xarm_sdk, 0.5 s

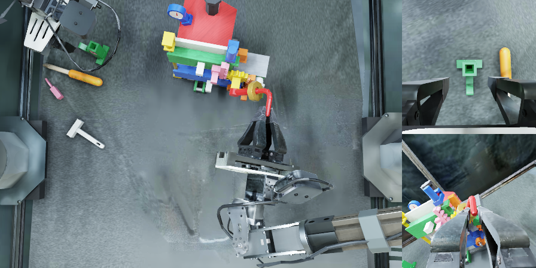R 76 -109 218, 98 -17 -6, -18 -86 -47, 8. L 267 266 96, -10 -23 -97, -92 40 0, 48. Camera 2 -2 719, 8 1 -100, -1 -100 -1
right.set_servo_cartesian([75.7, -109.4, 217.8, -97.6, -61.4, -93.2])
right.set_gripper_position(118)
left.set_servo_cartesian([266.9, 266.0, 95.9, -180.0, -14.3, -113.4])
left.set_gripper_position(674)

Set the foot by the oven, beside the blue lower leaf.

right.set_servo_cartesian([74.5, -113.9, 212.3, -95.0, -51.0, -95.2])
right.set_gripper_position(85)
left.set_servo_cartesian([267.0, 266.0, 95.9, -179.9, -14.3, -113.5])
left.set_gripper_position(668)
